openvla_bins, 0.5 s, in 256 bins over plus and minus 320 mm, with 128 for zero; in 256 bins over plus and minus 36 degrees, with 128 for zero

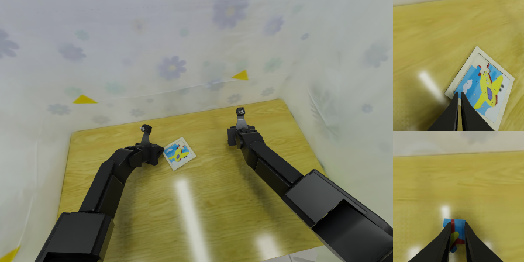R 161 1 735, -7 -20 98, 99 -11 5, 17. L -141 76 702, 47 -7 88, 88 13 -46, 3. Base. Camera 678, 1 -50 -87

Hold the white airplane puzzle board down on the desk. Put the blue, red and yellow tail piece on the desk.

136 130 133 127 131 133 40 138 118 120 166 140 230 46 128 128 128
